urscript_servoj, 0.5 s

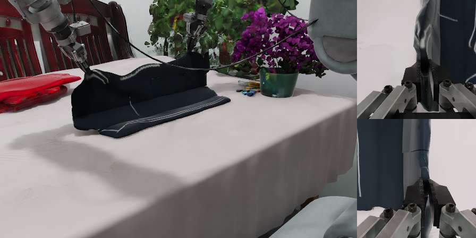R joints 6 64 -39 64 -9 -27 -72, 635 -81 209, 19 21 -96, 98 7 21, 9. L joints -4 -45 40 -34 -21 -16 75, 621 378 183, 20 -51 -84, -98 -14 -14, 9. Camera -318 837 381, 70 -63 -33, -67 -74 0
servoj([0.1021, 1.1179, -0.6735, 1.1238, -0.1562, -0.4798, -1.2649]) # right
rq_move(231) # right
servoj([-0.0667, -0.7855, 0.6926, -0.5938, -0.3598, -0.2765, 1.3096]) # left
rq_move(231) # left

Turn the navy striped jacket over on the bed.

servoj([0.2517, 1.1180, -0.6780, 1.1064, -0.1050, -0.4470, -1.2651]) # right
rq_move(255) # right
servoj([-0.1512, -0.6868, 0.6514, -0.7698, -0.3414, -0.1686, 1.2199]) # left
rq_move(255) # left
